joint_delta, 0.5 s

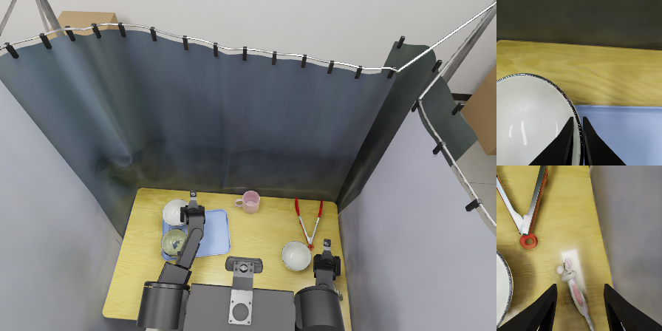R joints 19 13 -10 -122 2 -2 68, 290 -341 104, 57 -30 -76, -14 -95 28, 45. L joints 12 -12 -15 95 -7 24 -70, 472 268 99, 60 33 -73, 23 -94 -24, 9. Camera -137 -8 1357, 57 2 -82, 7 -100 2

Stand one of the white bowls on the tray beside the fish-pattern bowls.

R500500500500500500500499 L490513503451507512538491
